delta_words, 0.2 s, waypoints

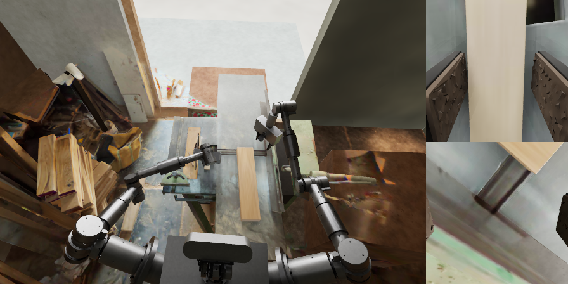R 298 1112 714, 0 100 0, -61 0 79, 78. L -10 1237 660, 6 97 25, 98 -1 -18, 40. Camera 1253, 1 84 54, 100 -1 0

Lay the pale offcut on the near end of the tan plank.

R left 2 down 3 near 1 tipaway 0 open 1 L tipaway 0 close 9
